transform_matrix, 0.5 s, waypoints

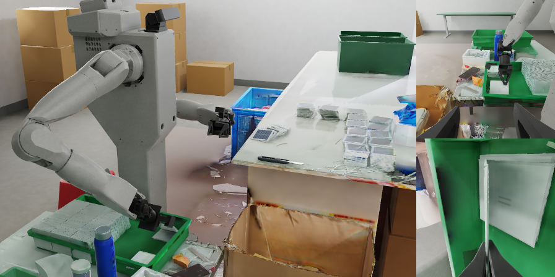R 195 -255 -184, 4 70 -71, -5 -71 -70, 2. L 297 149 77, -1 -100 -8, -100 1 1, 53. Camera 912 -1659 753, -32 88 -34, 94 34 0
right matrix: 0.998 -0.052 0.044 0.195 -0.067 -0.713 0.698 -0.255 -0.005 -0.700 -0.715 -0.184; gripper: 0.002
left matrix: 0.010 -1.000 -0.012 0.297 -0.079 0.011 -0.997 0.149 0.997 0.011 -0.079 0.077; gripper: 0.053

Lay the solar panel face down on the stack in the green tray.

right matrix: 0.998 -0.047 0.045 0.195 -0.065 -0.707 0.705 -0.253 -0.001 -0.706 -0.708 -0.185; gripper: 0.077
left matrix: 0.010 -1.000 -0.011 0.297 -0.081 0.010 -0.997 0.149 0.997 0.011 -0.081 0.077; gripper: 0.054
